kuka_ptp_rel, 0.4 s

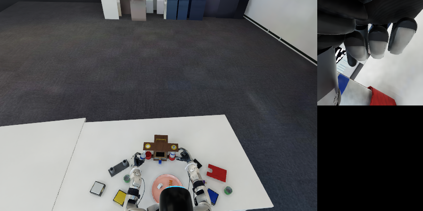R joints -25 -22 18 35 -4 3 1, 409 -95 76, 28 86 -42, -95 30 -2, 43, tips -15 -69 126, -15 -125 125, -1 -82 78, 13 -84 73, 29 -89 66. L joints -15 17 -10 6 9 39 6, 392 138 64, 64 -71 -30, 74 68 -3, 33, tips 20 69 134, 18 114 133, 20 80 82, 32 83 74, 44 86 63. Camera -127 66 1125, 68 -3 -73, -1 -100 3

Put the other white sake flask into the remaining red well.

R: GRIP(46.9)
L: PTP_REL {A1 -2.19, A2 -1.36, A3 -0.56, A4 2.38, A5 0.29, A6 0.13, A7 0.87}
L: GRIP(0.0)
